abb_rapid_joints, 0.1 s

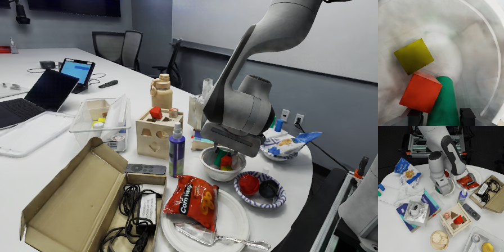R joints -26 36 38 -148 56 201 -128, 421 33 56, 24 7 -97, 84 49 24, 36. Camera 81 568 459, 62 -64 -44, -70 -71 6
MoveAbsJ [-25.7,35.5,37.6,-147.8,56.1,201.4,-127.8], vmax, fine, tool0;
g_MoveTo 36.2;

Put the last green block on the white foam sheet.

MoveAbsJ [-25.7,35.5,37.6,-147.8,56.1,201.4,-127.9], vmax, fine, tool0;
g_MoveTo 26.4;
